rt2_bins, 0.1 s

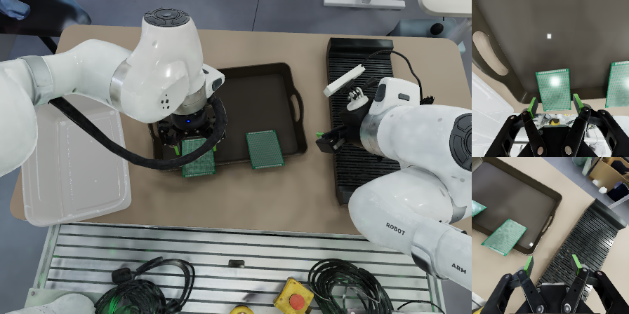R 473 -208 116, 48 20 -85, 62 -76 17, 83. L 419 112 52, -24 -4 -97, 18 -98 -1, 83. Camera 154 4 741, 34 1 -94, 6 -100 0

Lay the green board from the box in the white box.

0 128 128 128 128 128 128 0 128 128 127 128 128 128 0
